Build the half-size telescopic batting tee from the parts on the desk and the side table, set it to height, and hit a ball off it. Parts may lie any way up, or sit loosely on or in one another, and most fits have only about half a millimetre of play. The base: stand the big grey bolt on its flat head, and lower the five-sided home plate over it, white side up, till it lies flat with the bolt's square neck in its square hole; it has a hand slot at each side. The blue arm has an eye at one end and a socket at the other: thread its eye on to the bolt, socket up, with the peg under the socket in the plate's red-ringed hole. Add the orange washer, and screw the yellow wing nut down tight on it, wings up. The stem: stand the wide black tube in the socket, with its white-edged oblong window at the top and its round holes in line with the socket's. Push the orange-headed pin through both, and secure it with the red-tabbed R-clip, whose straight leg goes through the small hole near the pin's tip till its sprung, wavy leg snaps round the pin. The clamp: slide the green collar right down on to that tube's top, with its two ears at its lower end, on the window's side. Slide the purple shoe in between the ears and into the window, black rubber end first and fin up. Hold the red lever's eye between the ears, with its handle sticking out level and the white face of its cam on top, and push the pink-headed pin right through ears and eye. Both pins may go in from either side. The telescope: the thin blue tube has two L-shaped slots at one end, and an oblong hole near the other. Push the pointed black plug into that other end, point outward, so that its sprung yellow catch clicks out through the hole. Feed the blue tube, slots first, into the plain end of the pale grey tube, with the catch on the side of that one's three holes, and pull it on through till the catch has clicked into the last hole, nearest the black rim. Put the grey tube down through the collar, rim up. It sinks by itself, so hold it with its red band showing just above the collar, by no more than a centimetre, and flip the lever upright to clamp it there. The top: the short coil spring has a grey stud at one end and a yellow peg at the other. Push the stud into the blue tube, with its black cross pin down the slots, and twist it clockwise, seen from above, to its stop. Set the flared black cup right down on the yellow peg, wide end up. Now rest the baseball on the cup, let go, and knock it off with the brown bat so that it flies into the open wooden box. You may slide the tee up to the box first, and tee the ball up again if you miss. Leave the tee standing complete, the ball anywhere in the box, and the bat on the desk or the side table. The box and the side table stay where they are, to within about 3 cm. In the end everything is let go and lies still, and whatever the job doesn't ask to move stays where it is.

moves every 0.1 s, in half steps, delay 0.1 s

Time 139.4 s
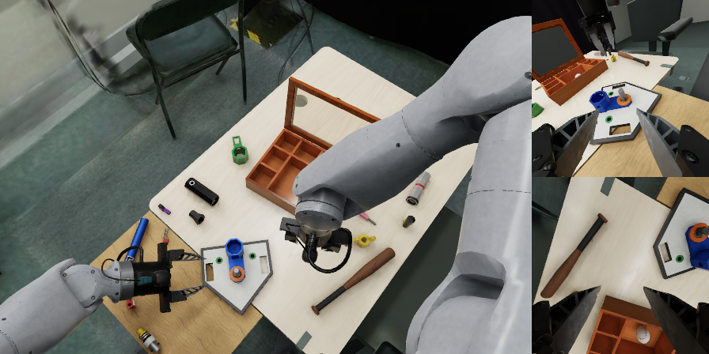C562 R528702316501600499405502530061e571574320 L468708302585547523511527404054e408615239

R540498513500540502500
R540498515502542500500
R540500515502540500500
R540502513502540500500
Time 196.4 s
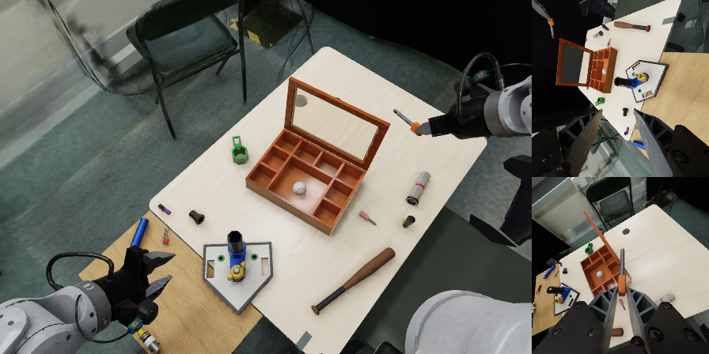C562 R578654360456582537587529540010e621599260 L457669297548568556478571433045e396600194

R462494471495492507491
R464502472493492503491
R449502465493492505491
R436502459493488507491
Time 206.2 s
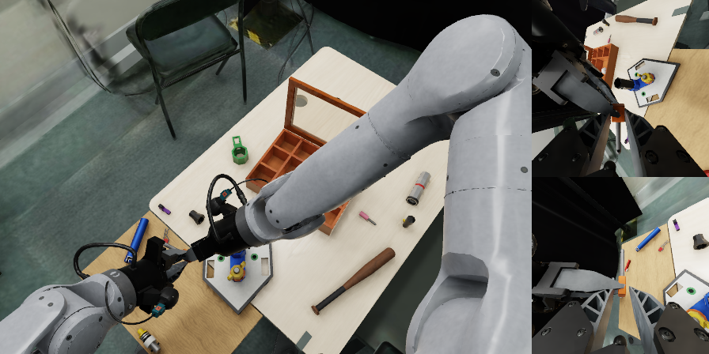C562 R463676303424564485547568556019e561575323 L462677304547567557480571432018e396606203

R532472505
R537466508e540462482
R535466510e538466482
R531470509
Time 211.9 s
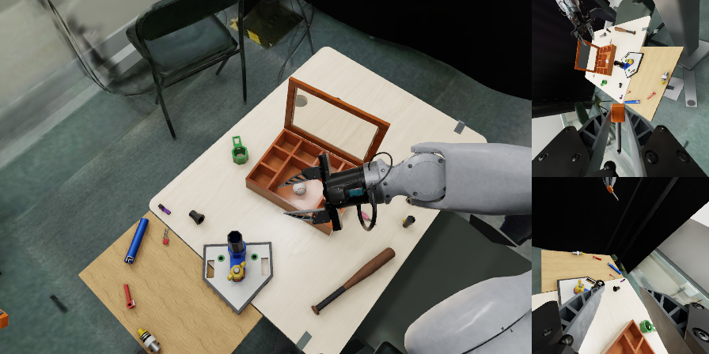C562 R508662326408540500478449583049e612585290 L408636270547567557480571432018e409583162

R434528495520486475500
R432528494520486475500
R430526494522486477500
R430526494522486477500e461586524
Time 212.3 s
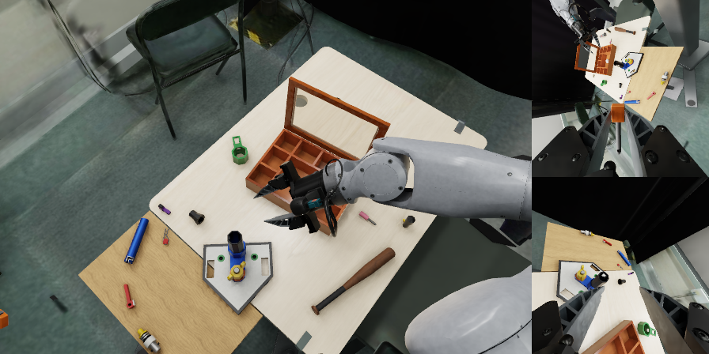C562 R497671324420560499458444571049e609599292 L408636270547567557480571432018e409583162

R428524494520486477500e448582530
R428524496522484475500
R426524493522486477500
R426528491520486477500
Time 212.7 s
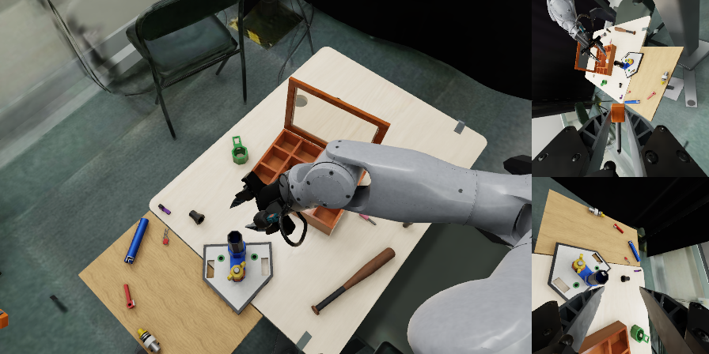C562 R486679324434575503439445557049e599615297 L408636270547567557480571432018e409583162

R429530490519484475500
R426530491521484473500
R426530491521486473500
R427530490520486475500
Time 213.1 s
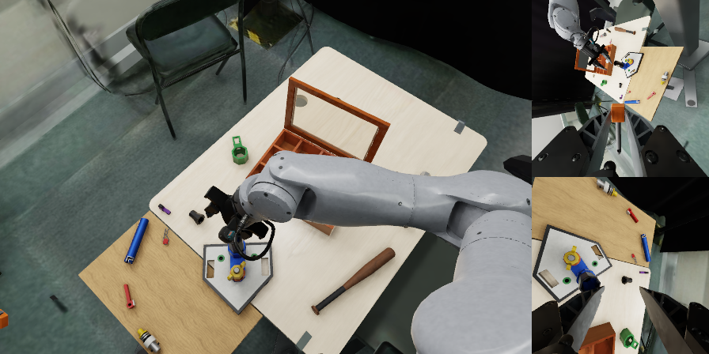C562 R474687323452587510423452542049e581627304 L408636270547567557480571432018e409583162

R429532490520484475500
R431534490521484473500
R432534492521484471500
R432534492521484471500
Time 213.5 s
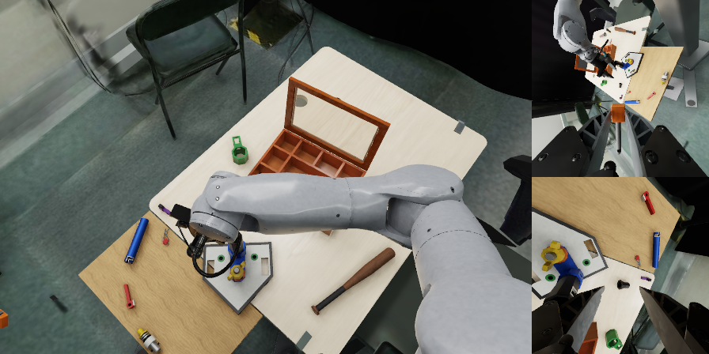C562 R462695322469593520411464528049e559630309 L408636270547567557480571432018e409583162

R430534492521486471500
R433534491521486471500e369476496
R437530489519486475500e380472490
R456514499515490482500
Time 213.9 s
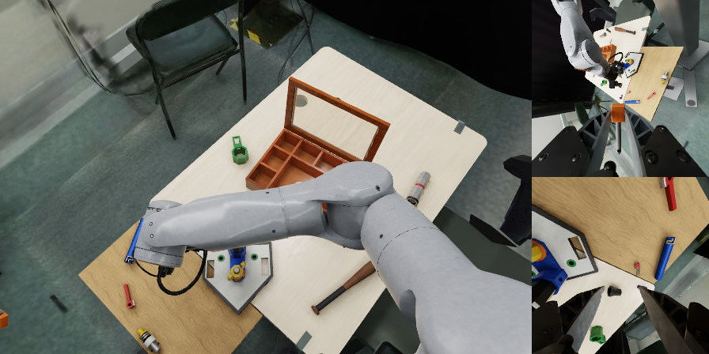C562 R451703320487594531403481515049e536629309 L408636270547567557480571432018e409583162

R464512498513492486500
R470518497511492486500
R473516493508492487500
R476512496508494489500e450482483
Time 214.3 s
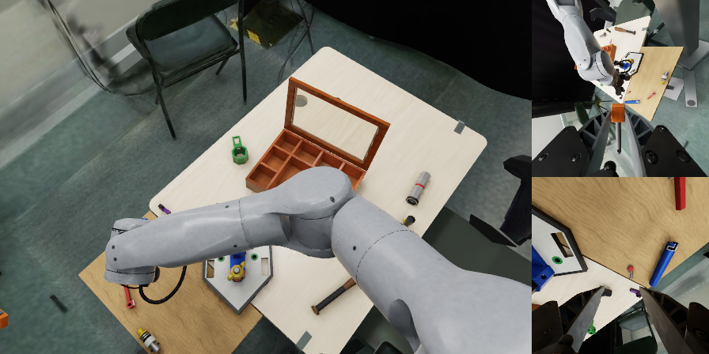C562 R444706320495592538401491508049e522627305 L408636270547567557480571432018e409583162

R482510499508496491500e458480487
R487500504505498497500
R490502500503498496500
R489508502505498495500
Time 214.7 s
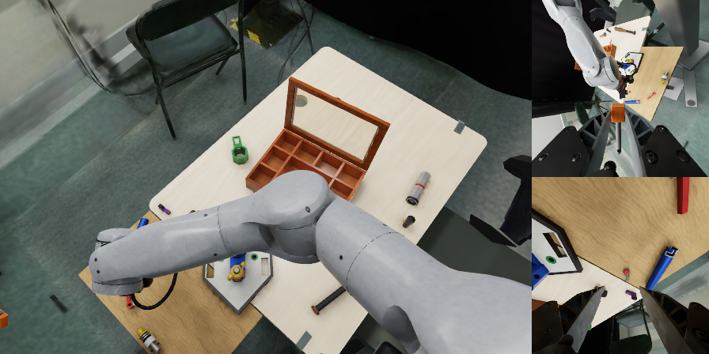C562 R441708320499591542400496506049e514624302 L408636270547567557480571432018e409583162

R486508498505496495500
R487510496503496494500
R490508496503498494500e474488485
R496506497e483488493
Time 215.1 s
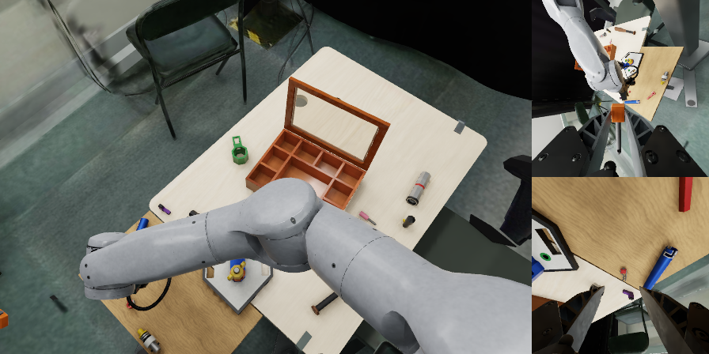C562 R439709320501590544400500504049e510624299 L408636270547567557480571432018e409583162

R495498505
R499498504
hold
hold
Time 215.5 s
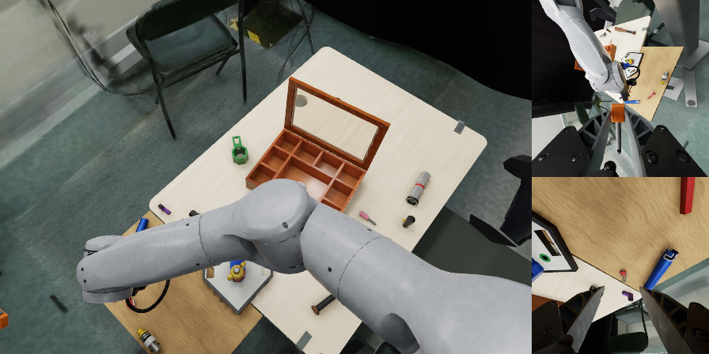C562 R438710320502589545400501503049e508623298 L408636270547567557480571432018e409583162

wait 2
R500520510500502500486
R499540518500502500486
R502550514500502500492
R503544509
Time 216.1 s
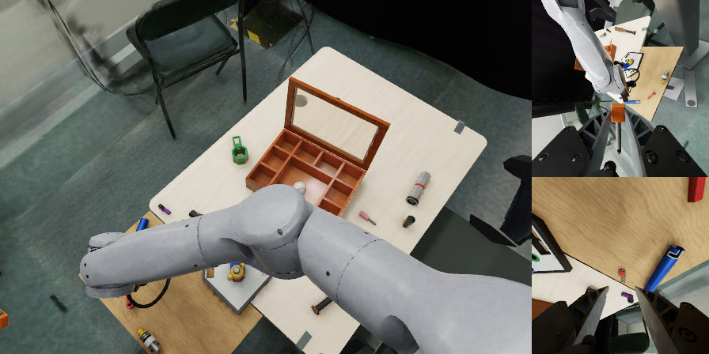C562 R438714323502589545400500504037e507624296 L408636270547567557480571432018e409583162

R503536507
R501528506498502498500
R500518502
R498516500
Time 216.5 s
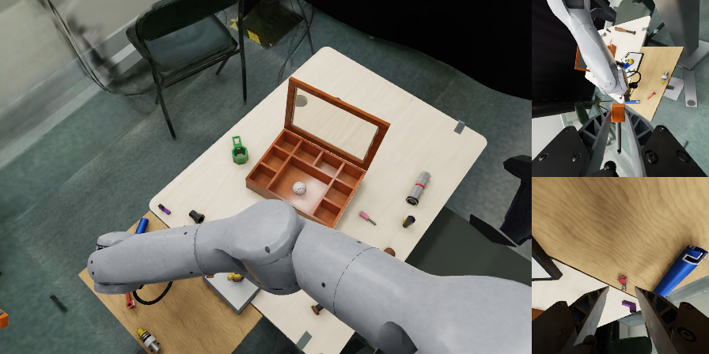C562 R438720325503589545400500506036e505626291 L408636270547567557480571432018e409583162

R500516500
R502518500
R502516500
R502516500
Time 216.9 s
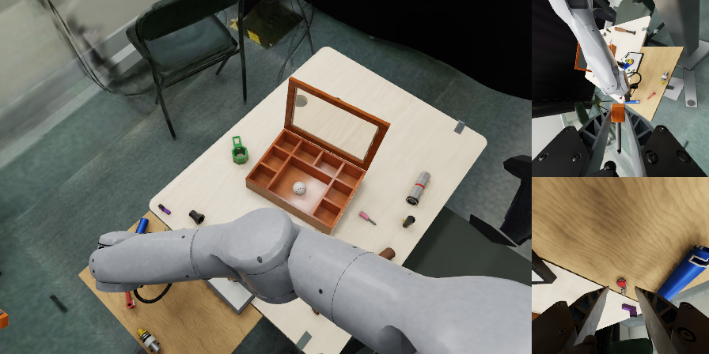C562 R438722326503589545400500506036e503627288 L408636270547567557480571432018e409583162

R502516502
R500510498
R501506496
R501504496
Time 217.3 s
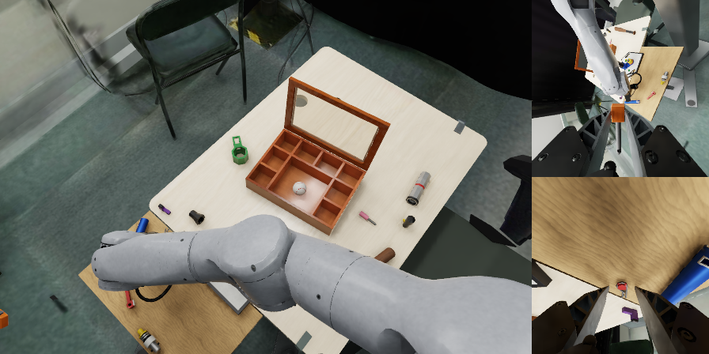C562 R438724327503589545400500506036e502628286 L408636270547567557480571432018e409583162

R501504496
R501504496
R501504496
R501504496
R501504496
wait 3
R500504498
R500504498500500500464
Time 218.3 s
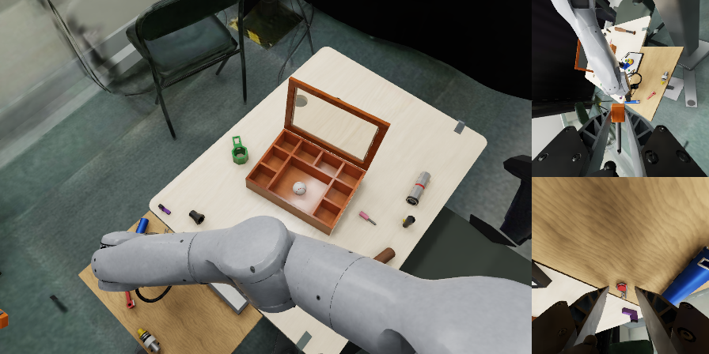C562 R438724327503589545400501506036e502628286 L408636270547567557480571432018e409583162

R500504498500500500464
R505502497500500500478
R504502499500500500484
R504502501498500500485
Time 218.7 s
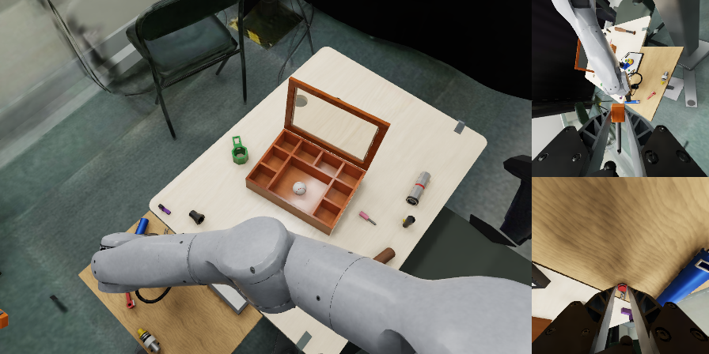C562 R438724327502589546400500505016e502628286 L408636270547567557480571432018e409583162

R504502501498502500485
hold
R504502499
R504502499
R504502501
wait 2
R504502499
R504502499
R504502501
hold
R504502499
R504502499
R504502501
R504492501
R504484499
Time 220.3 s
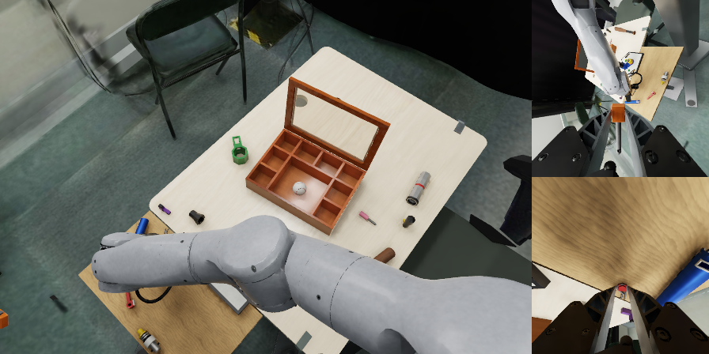C562 R438724326502589545400500505016e502628287 L408636270547567557480571432018e409583162

R501464504
R498446510
R496444511
R498450512
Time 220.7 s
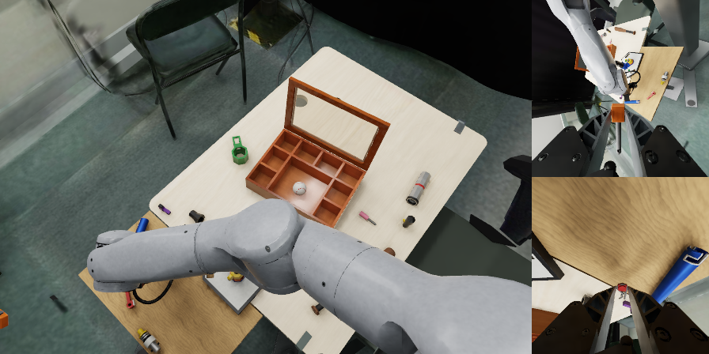C562 R439718325503590544400501505016e505626292 L408636270547567557480571432018e409583162

R498470510
R498486510
R499494508
R499494506
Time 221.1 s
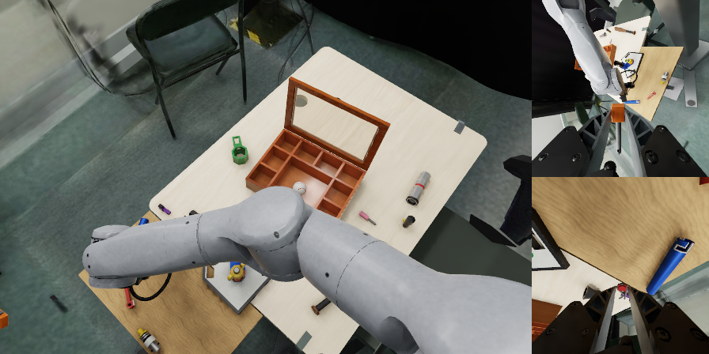C562 R438714326503590544400501505016e507624296 L408636270547567557480571432018e409583162

R499494506
R499494506
R499494506
R499494506
R499494506
R499494506
R499496504
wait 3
R511494508496504501490
R524490514489508502490
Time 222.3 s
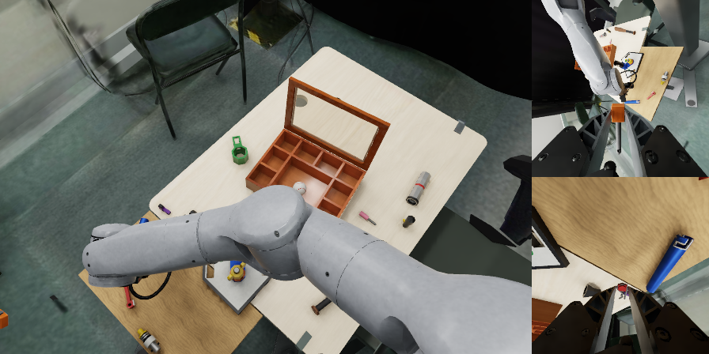C562 R439713326503590544400500506016e508624297 L408636270547567557480571432018e409583162

R546484528483516505490
R561482537479520506490
R545488532485514504490
R545490532485514504490
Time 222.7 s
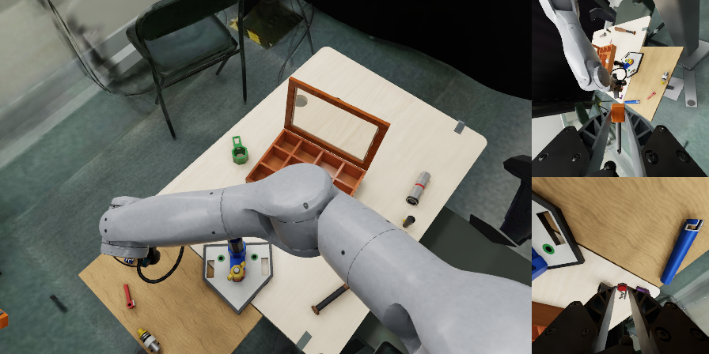C562 R447710330504594533401498516016e517622305 L408636270547567557480571432018e409583162

R553488525479518506490
R547488532485516504490e545480534
R551490535483516503490e543478532
R555488536479518506490
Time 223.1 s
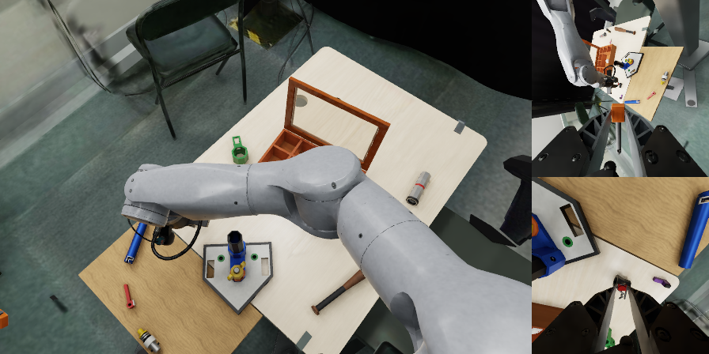C562 R455709334503598519404498527016e526620311 L408636270547567557480571432018e409583162

R549492535485516504490
R550494531485516504490
R554494526477520506490
R548496528483516503490
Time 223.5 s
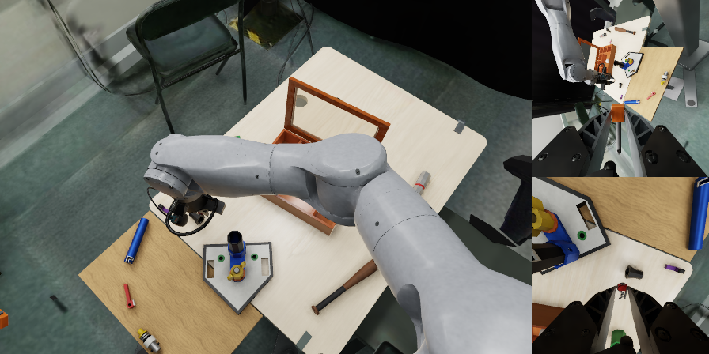C562 R464706340501600505408499538016e534618315 L408636270547567557480571432018e409583162

R547500522483518503490e533488512
R545498512475520506490e534488512
R556496526475524506490
R552496519474526508490
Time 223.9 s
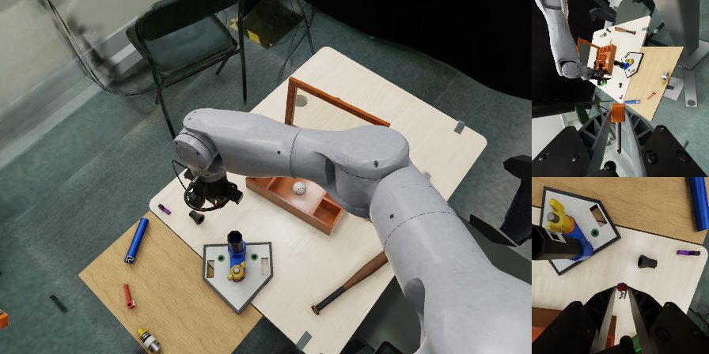C562 R473705343497599489414503550016e541617317 L408636270547567557480571432018e409583162

R547500508472526507490
R546502504473526505490
R537504496473526505490
R530504489472524507490
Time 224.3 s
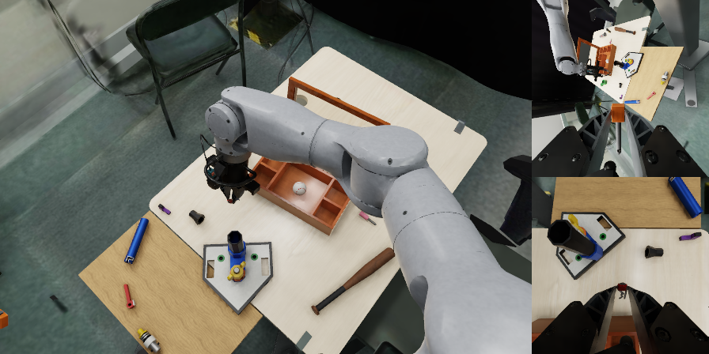C562 R481704344487595471424509564016e546618317 L408636270547567557480571432018e409583162

R526506480470524507490e514502500
R522508475471524505490e514502498
R522510477475524504490
R515508472473524505490
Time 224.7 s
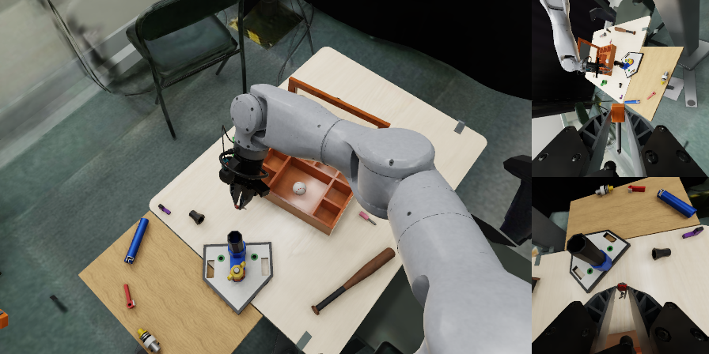C562 R485704340476586456435520573016e549619317 L408636270547567557480571432018e409583162

R518514469471524505490
R515514472475524506490
R514514480483516503490
R513514484486512502490
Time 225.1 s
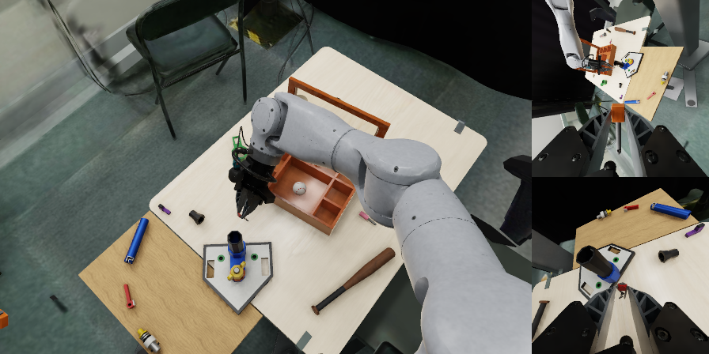C562 R487705335464576446446531578016e552623315 L408636270547567557480571432018e409583162

R507510483485510504490e502502498
R505512483487510504490e502502498
R510514490490508500490
R507508495494506501490
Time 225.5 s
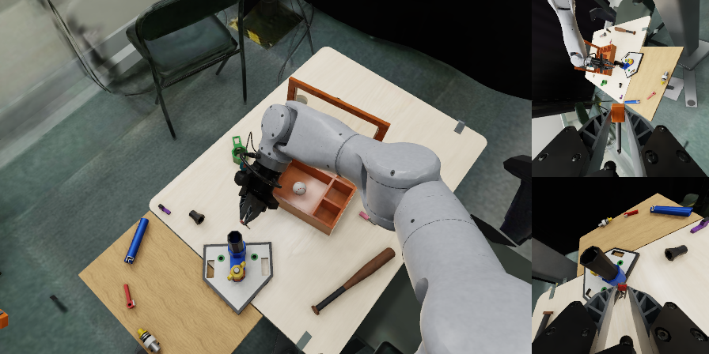C562 R488706332458569442451537579016e553624314 L408636270547567557480571432018e409583162

R506510489494506501490
R502508486489508502490
R506510489492508501490
R503508492
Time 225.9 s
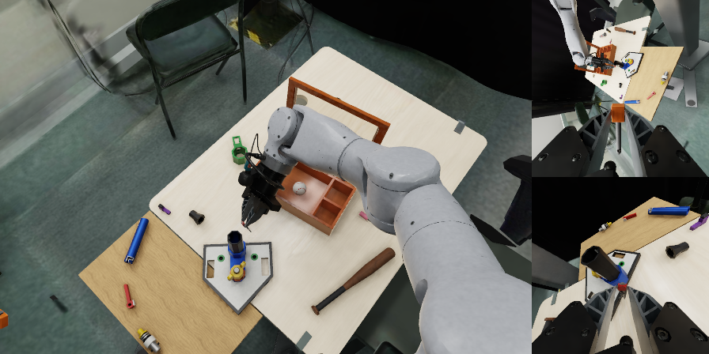C562 R488707330454566440455541579016e553626313 L408636270547567557480571432018e409583162

R503502496
R502502498
hold
hold
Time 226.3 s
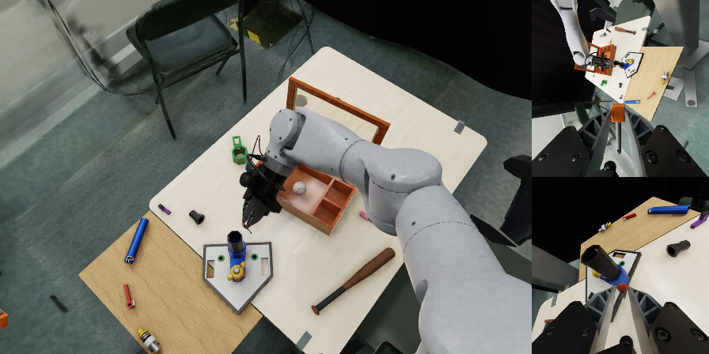C562 R489708330454565440455541579016e554626313 L408636270547567557480571432018e409583162

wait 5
L506508501502506502490
L512516502503514505490
L524526504505524509490
L530534505506530511490
L536538504506534511490
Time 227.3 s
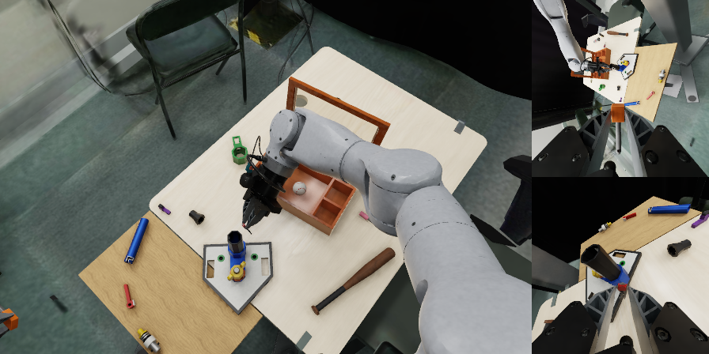C562 R489708330454565440455541579016e554626313 L411640270550569553468571438018e407584164

L538538504506536511490
L539540507508530515490
L526524500503524505490
L527524498502528502490e483440538
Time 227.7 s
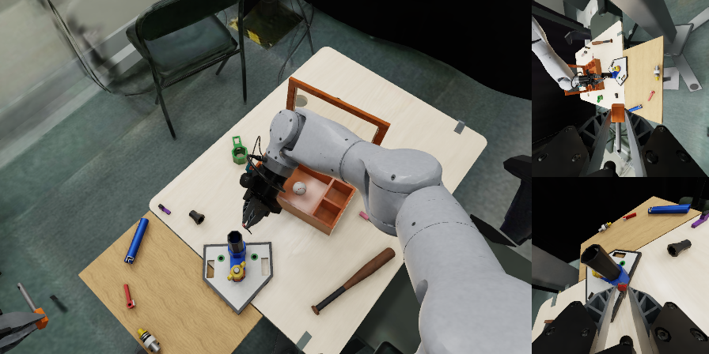C562 R489708330454565440455541579016e554626313 L417647271553572546449570450018e405584168

L529538497503536509490e476438555
L543556495504548513490e472452566
L561566498506560515490e467474574
L569574500507564517490e465494573
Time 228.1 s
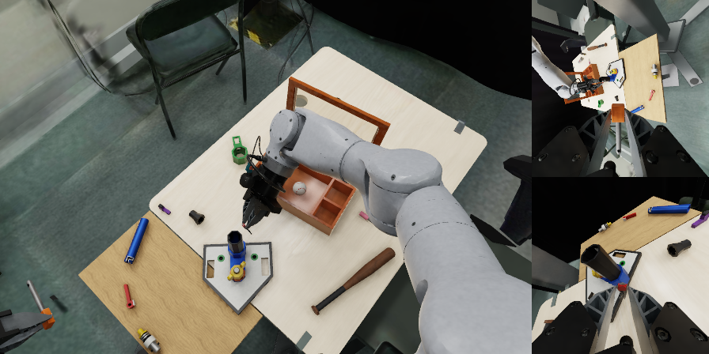C562 R489708330454565440455541579016e554626313 L418650271553574542440568458018e403578172

L575578501509566518490e465482587
L575578503509566518490e468462602
L575578501507566517490e474450619
L575572503506562515490e479454624
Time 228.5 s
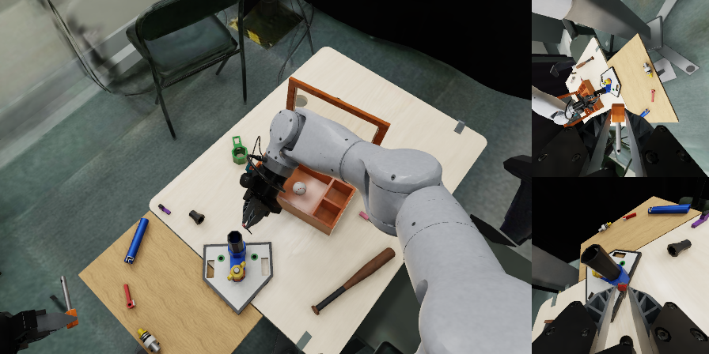C562 R489708330454565440455541579016e554626313 L425659273554578530423561482018e399573183

L560564502502552513490
L539552507502540513490
L530546513504536513490
L530544515506536513490
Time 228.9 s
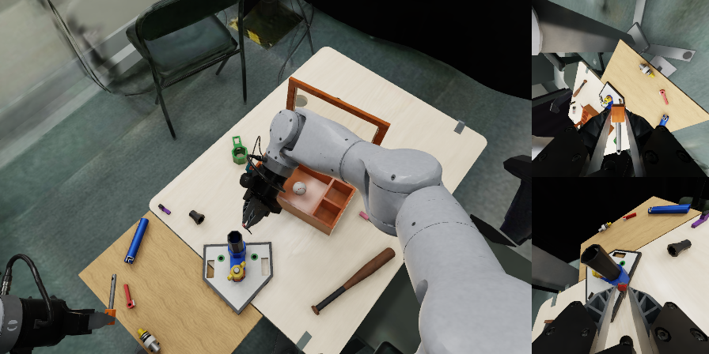C562 R489708330454565440455541579016e554626313 L434671275553583515415552512018e397567204

L529544519506536513490
L529542521506536513490
L527542523506536513490
L526542525506536513490e522502587
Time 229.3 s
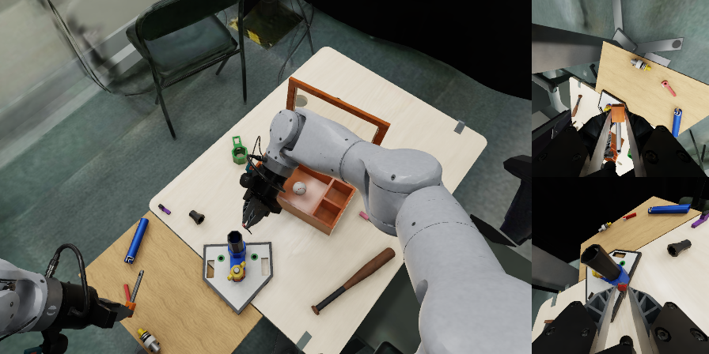C562 R489708330454565440455541579016e554626313 L439679279547588506417542536018e399566220

L526544529506536513490e528504588
L523544530506538515490
L523542532506538513490
L522542536506536513490
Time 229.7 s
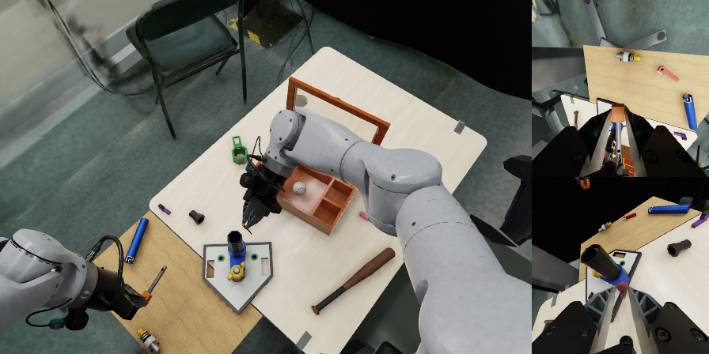C562 R489708330454565440455541579016e554626313 L443687286538592500425531559018e404568236

L522544540508536514490
L521544542508536514490
L519542544506536513490e560514577
L521542544506536513490e568512577
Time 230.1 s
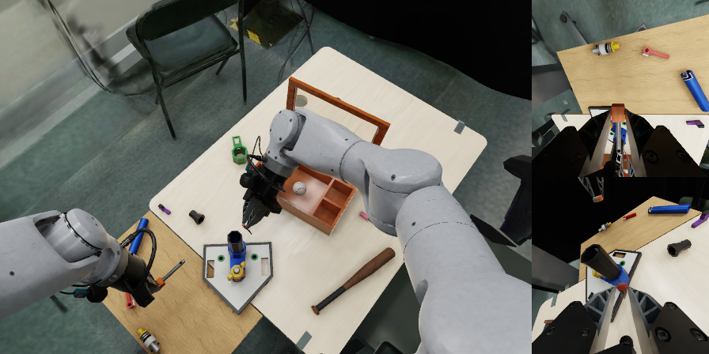C562 R489708330454565440455541579016e554626313 L447696294528596497441520578018e412572250

L515544543506536515490
L515544541506536515490
L517544543508536515490
L519544544508536514490e572528551
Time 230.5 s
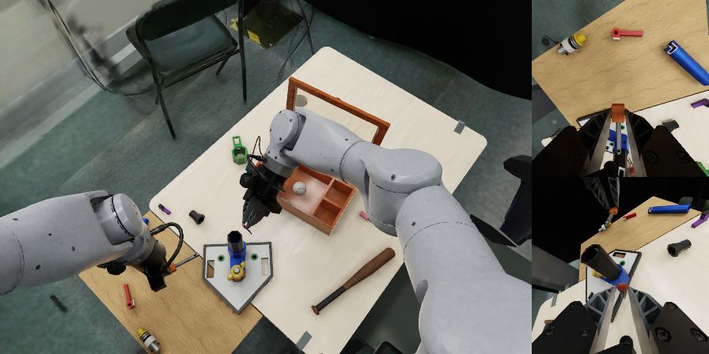C562 R489708330454565440455541579016e554626313 L449704304516599496461510591018e424576263

L519544542506536513490e579528550
L513542541506534515490
L510528524503520509490
L511524518503518507490
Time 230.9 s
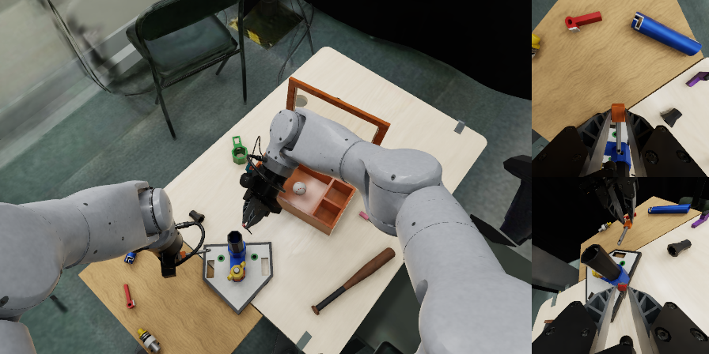C562 R489708330454565440455541579016e554626313 L453711313507600498482503598018e437581271

L506524521503520509490e544520518
L511522518503516507490e544518516
L512514512501510504490
L515510507502508502490
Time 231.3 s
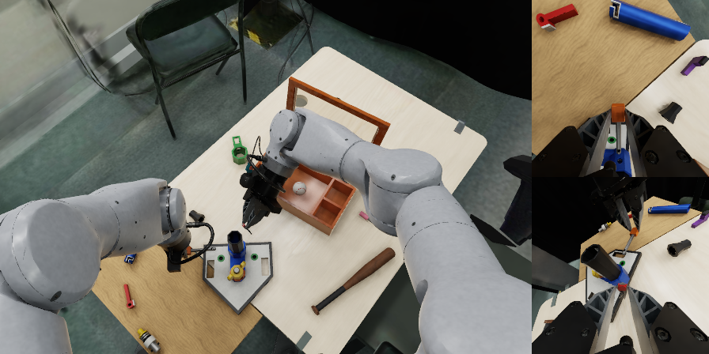C562 R489708330454565440455541579016e554626313 L454715317502600500493500600018e444585274

L517508505500506502490
L512506502
L510504500
L513502498
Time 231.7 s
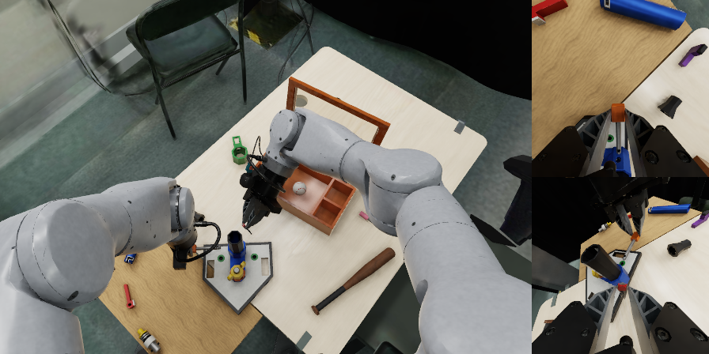C562 R489708330454565440455541579016e554626313 L457716318501600500497500600018e447586275

L517502497
L519502497
L513502498
L506502499
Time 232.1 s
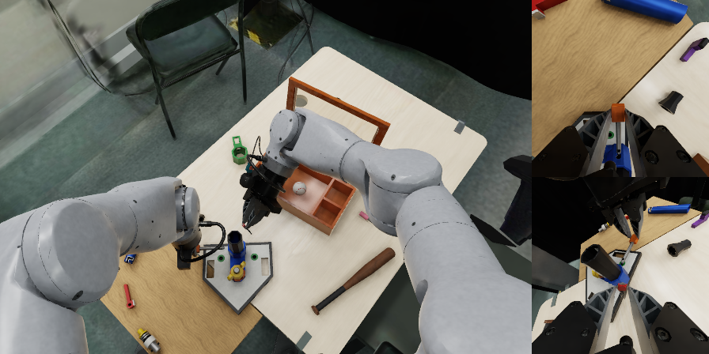C562 R489708330454565440455541579016e554626313 L459716318500600500497500600018e448586275

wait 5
L504502499
L511502498500500502490
L513502498
L512500500
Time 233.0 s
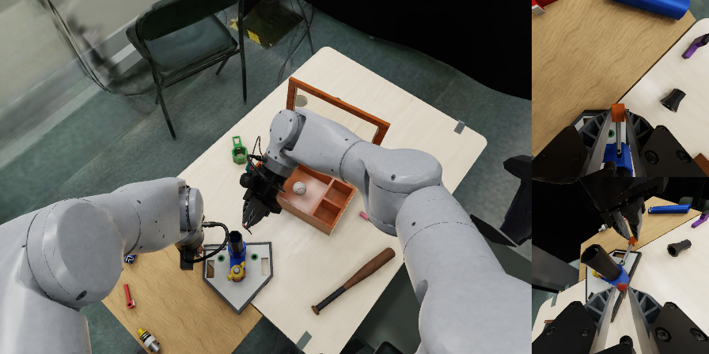C562 R489708330454565440455541579016e554626313 L461717318500600500496500600018e448587275

L508500499
L508500499
L508500499
L508500499
